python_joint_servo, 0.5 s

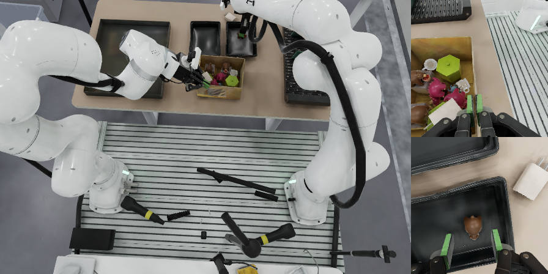R joints 26 35 -3 -82 5 119 -60, 665 -118 50, 0 6 -100, 99 -15 -1, 52. L joints -87 -15 48 -149 -71 150 118, 343 30 95, -6 -76 -64, -100 7 0, 3. Camera -203 7 988, 34 1 -94, 5 -100 0
right.servo_j([0.453, 0.613, -0.060, -1.434, 0.088, 2.072, -1.041])
right.gripper.move(0.052)
left.servo_j([-1.520, -0.259, 0.846, -2.605, -1.238, 2.625, 2.068])
left.gripper.move(0.003)

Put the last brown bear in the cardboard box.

right.servo_j([0.485, 0.666, -0.079, -1.414, 0.044, 2.080, -0.990])
right.gripper.move(0.012)
left.gripper.move(0.000)
